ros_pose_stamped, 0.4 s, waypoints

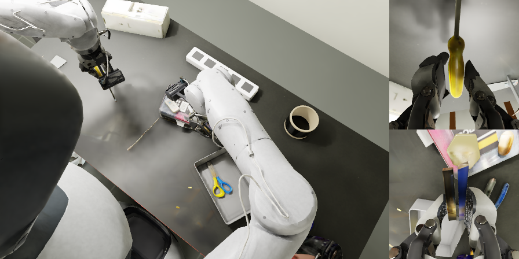R 447 -17 96, 2 9 -100, 98 -22 0, 23. L 384 337 121, 0 0 -100, -93 37 0, 18. Camera 154 -204 961, 28 21 -94, 60 -80 0
right_pose: {position: {x: 0.4465, y: -0.0166, z: 0.0959}, orientation: {x: -0.779, y: -0.625, z: -0.036, w: 0.026}}
right_gripper: {position: 0.0230}
left_pose: {position: {x: 0.3839, y: 0.3372, z: 0.1206}, orientation: {x: 0.561, y: -0.828, z: 0.000, w: 0.002}}
left_gripper: {position: 0.0184}

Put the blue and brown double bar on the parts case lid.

right_pose: {position: {x: 0.4715, y: 0.0448, z: 0.0944}, orientation: {x: -0.740, y: -0.671, z: -0.034, w: 0.028}}
right_gripper: {position: 0.0000}
left_pose: {position: {x: 0.3838, y: 0.3372, z: 0.1205}, orientation: {x: 0.561, y: -0.828, z: 0.000, w: 0.002}}
left_gripper: {position: 0.0000}
